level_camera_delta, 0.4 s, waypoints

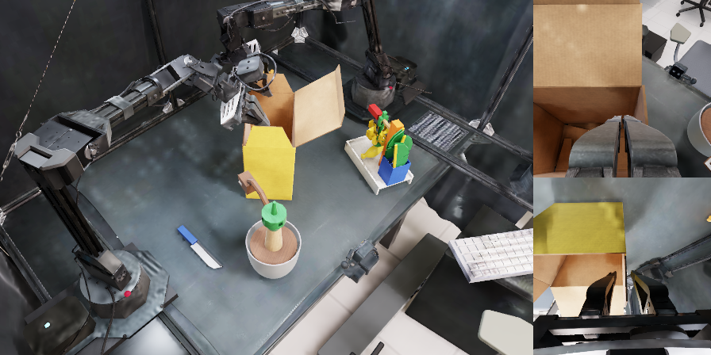R 3 703 868, 43 90 -2, 6 0 100, 26. L -5 665 700, 74 67 -4, -5 0 -100, 0. Camera 918, 0 78 63, 100 0 0

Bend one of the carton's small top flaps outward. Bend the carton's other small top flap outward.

R485460500494496508501 L500500494500499498500
